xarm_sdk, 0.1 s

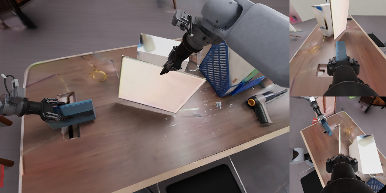R 535 -142 334, 7 32 -94, 96 -26 -2, 5. L 464 244 126, 18 -69 -70, -97 -26 1, 55. Camera 152 3 853, 47 -12 -87, -6 -99 11
right.set_servo_cartesian([535.4, -142.0, 333.7, -178.7, -19.1, 74.4])
right.set_gripper_position(52)
left.set_servo_cartesian([464.3, 243.5, 125.7, 179.3, -45.4, -74.5])
left.set_gripper_position(521)

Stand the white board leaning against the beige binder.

right.set_servo_cartesian([544.2, -141.0, 323.3, -180.3, -16.9, 75.6])
right.set_gripper_position(0)
left.set_servo_cartesian([464.2, 243.5, 125.6, 179.3, -45.3, -74.5])
left.set_gripper_position(135)
